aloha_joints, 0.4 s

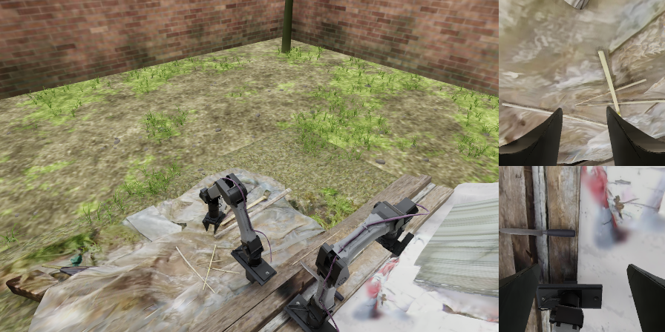R joints -12 86 110 -87 -5 -10, 275 -229 413, 45 0 -89, 0 -100 0, 87. L joints 88 116 66 -41 -3 61, -28 504 77, -5 0 -100, 45 -89 -2, 45. Camera -523 -376 1310, 52 59 -62, 75 -66 0
[1.527, 2.029, 1.160, -0.708, -0.056, 1.065, 0.52, -0.207, 1.506, 1.915, -1.526, -0.088, -0.183, 1.00]

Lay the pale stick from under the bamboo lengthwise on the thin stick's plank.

[1.833, 1.778, 0.886, -0.656, -0.127, 1.184, 0.47, -0.207, 1.506, 1.915, -1.526, -0.088, -0.183, 1.00]
